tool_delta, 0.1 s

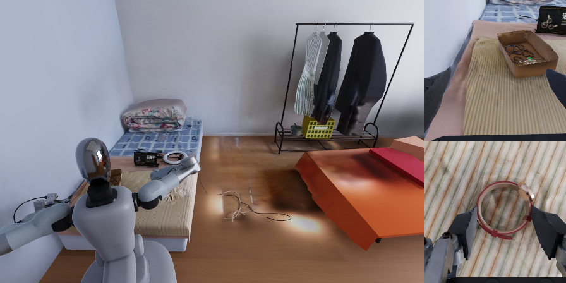R -467 1260 1383, -17 88 43, 93 0 37, 52. L -1009 1028 1075, -9 28 96, 100 2 9, 92. Camera 1275, 0 49 87, 100 0 0

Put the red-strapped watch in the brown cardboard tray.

R505500491500500500460 L500500500500500500501
